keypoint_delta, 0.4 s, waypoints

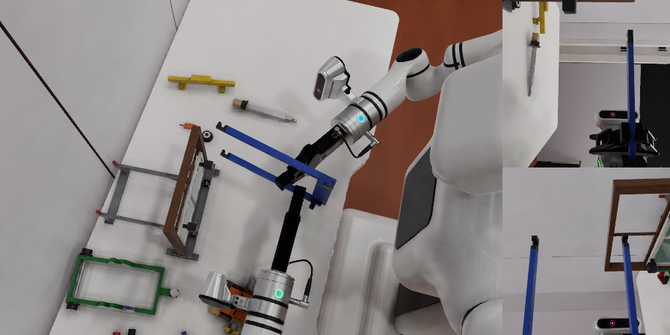R 52 760 278, -75 0 -66, 0 100 0, 6. L 79 759 258, 28 0 96, 0 -100 0, 6. Camera 949, 0 93 37, 100 0 0

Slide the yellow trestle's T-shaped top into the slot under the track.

R499500500501484499501514499 L500500499499506500499495500
